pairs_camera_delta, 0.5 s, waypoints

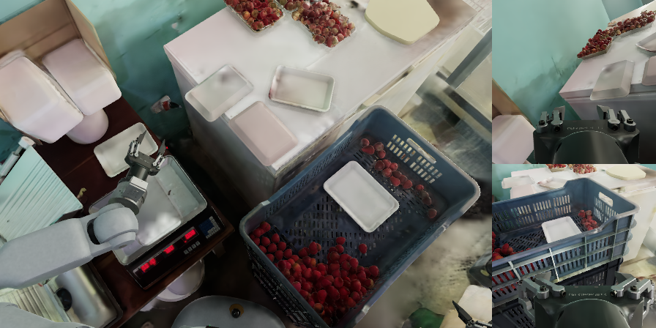R 555 320 896, -26 -48 84, 95 -28 13, 102. L -259 -76 1027, 14 -74 66, 82 46 34, 54. Camera 1283, 0 -36 -93

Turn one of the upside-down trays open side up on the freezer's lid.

L: position x=+75 y=-48 z=+122 rotation rx=+6.3 ry=-31.2 rz=+13.3 grip=-1
